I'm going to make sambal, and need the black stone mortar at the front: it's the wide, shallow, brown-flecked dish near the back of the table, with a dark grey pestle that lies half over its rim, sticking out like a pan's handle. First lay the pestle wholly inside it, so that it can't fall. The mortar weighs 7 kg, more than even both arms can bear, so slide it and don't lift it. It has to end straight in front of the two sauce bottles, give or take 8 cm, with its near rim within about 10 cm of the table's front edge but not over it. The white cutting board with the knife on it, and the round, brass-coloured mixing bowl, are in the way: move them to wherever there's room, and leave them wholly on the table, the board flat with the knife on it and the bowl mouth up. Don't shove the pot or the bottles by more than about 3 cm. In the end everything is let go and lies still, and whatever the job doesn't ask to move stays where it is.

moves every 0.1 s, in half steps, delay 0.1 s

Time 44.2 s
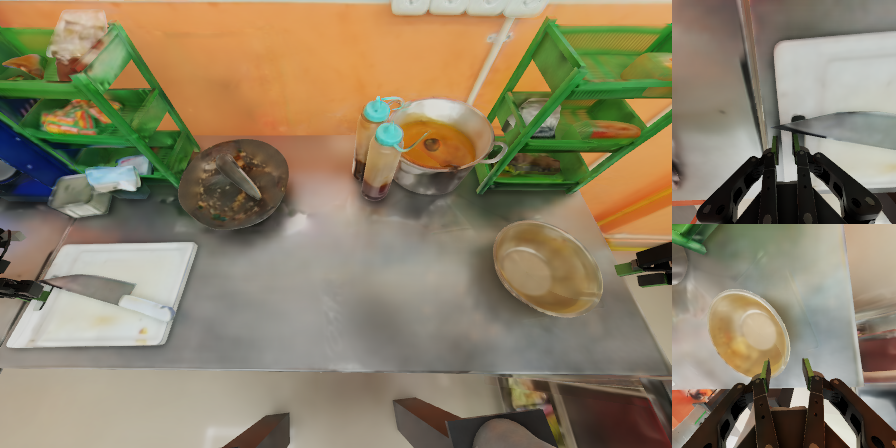C561 R650627288471595511590531468053e596493220 L317656288499600501600501500026e386514232

L506498491
L506500491
L506498491
L506498491
L506498491
L506498491
L506476491
L505452493
L504408495
L500366500
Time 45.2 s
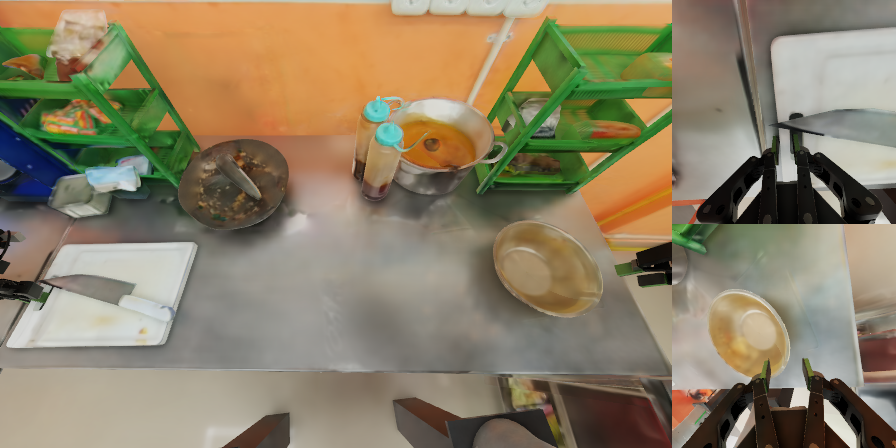C561 R650627288471595511590531468053e596493220 L318655286502600499600498500026e388512230

L526350515502498505500
L553350528506496507500
L580386537505494509500
L599426538507494509500
L605454534505494509500
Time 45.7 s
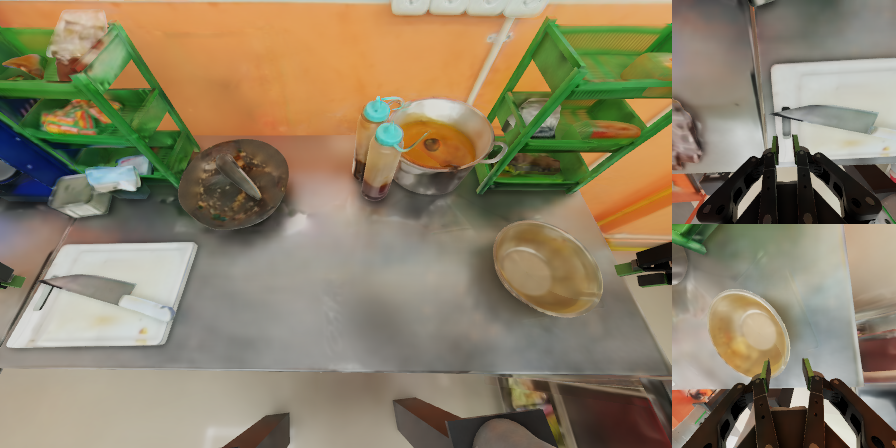C561 R650627288471595511590531468053e596493220 L323635292501600502600499503026e396505225

L601468532507494509500
L594470534509494510500
L590466534508494512500
L592462535510494513500
L591460537510494513500
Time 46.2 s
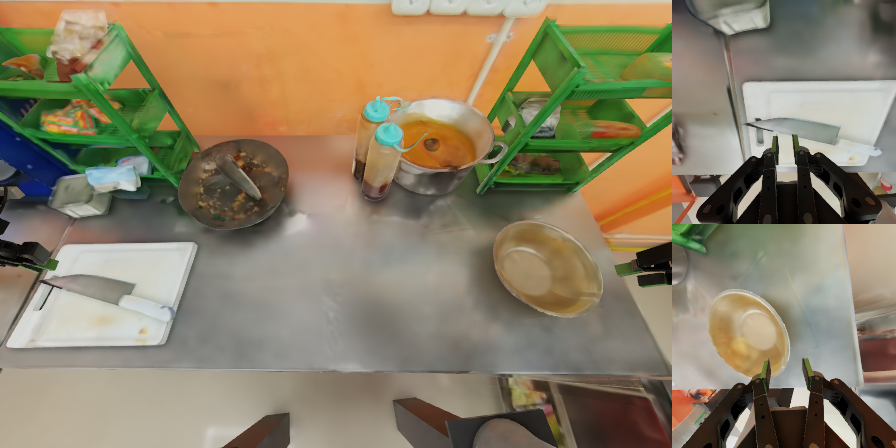C561 R650627288471595511590531468053e596493220 L341632300500600504600499507026e405500222

L589458536510494513500
L590460534510494513500
L588460533510494513500
L588460533510494513500
L587460535512494513500
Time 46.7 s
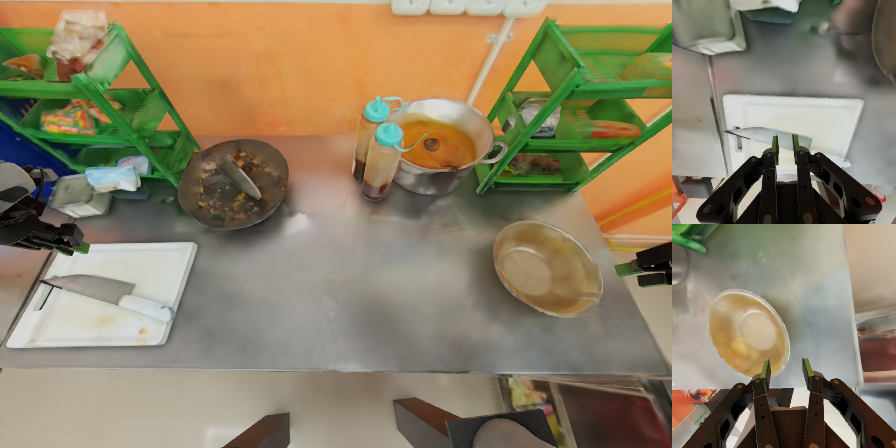C561 R650627288471595511590531468053e596493220 L359628309498600508599502512026e412497220

L587460535512494513500
L587460535512494513500
L587460535513494512500
L588460538513494512500
L586460537513494512500
